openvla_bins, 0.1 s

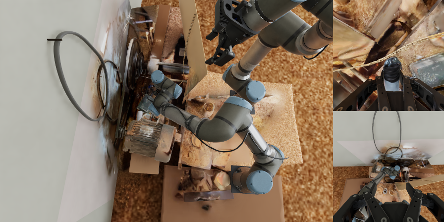R 135 -197 657, -47 20 86, 8 -96 27, 87. L -22 -135 1430, 10 21 97, -83 56 -4, 45. Camera 1403, 0 -26 -97

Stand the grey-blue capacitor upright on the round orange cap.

128 128 128 128 128 128 253 128 121 114 127 127 129 17
